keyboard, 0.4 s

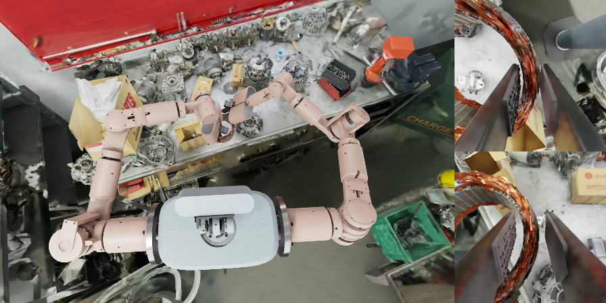R -16 1036 555, -61 79 11, 21 3 98, 26. L -39 1043 440, 14 99 -4, -22 -1 -98, 18. Camera 1253, 0 94 34, 100 0 0

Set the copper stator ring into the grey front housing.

R> a1 r3 w1 z11 L> a2 f2 s4 x18
